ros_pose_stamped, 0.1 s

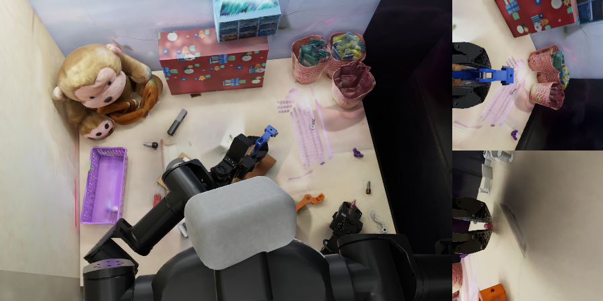R 234 -410 11, 53 -46 -72, 66 75 0, 10. L 440 -123 163, 60 -62 -51, -72 -69 -1, 20. Camera 6 15 1266, 35 -2 -93, -10 -99 -2
right_pose: {position: {x: 0.2345, y: -0.4099, z: 0.0113}, orientation: {x: 0.326, y: 0.867, z: -0.132, w: 0.353}}
right_gripper: {position: 0.0101}
left_pose: {position: {x: 0.4397, y: -0.1226, z: 0.1627}, orientation: {x: 0.797, y: -0.343, z: 0.459, w: 0.191}}
left_gripper: {position: 0.0200}

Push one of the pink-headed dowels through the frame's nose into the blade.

right_pose: {position: {x: 0.2349, y: -0.4103, z: 0.0124}, orientation: {x: 0.325, y: 0.867, z: -0.132, w: 0.353}}
right_gripper: {position: 0.0000}
left_pose: {position: {x: 0.4398, y: -0.1225, z: 0.1627}, orientation: {x: 0.797, y: -0.343, z: 0.459, w: 0.191}}
left_gripper: {position: 0.0000}
